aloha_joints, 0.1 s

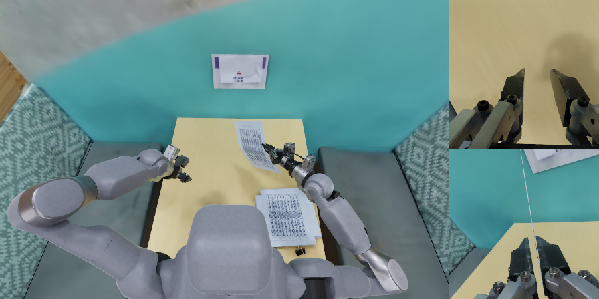R joints -48 31 22 122 85 -31 6, 548 -136 307, 76 61 -21, 55 -79 -28, 9. L joints -100 -57 141 -120 -133 27 5, 430 199 201, 30 -25 -92, -50 -86 7, 25. Camera -83 -5 1198, 56 4 -83, 4 -100 -2
[-1.747, -0.998, 2.462, -2.102, -2.313, 0.463, 0.086, 0.28, -0.836, 0.533, 0.378, 2.131, 1.478, -0.537, 0.110, 0.10]

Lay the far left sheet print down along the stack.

[-1.721, -1.001, 2.466, -2.053, -2.263, 0.484, 0.127, 0.30, -0.774, 0.403, 0.249, 2.131, 1.059, -0.426, -0.092, 0.00]
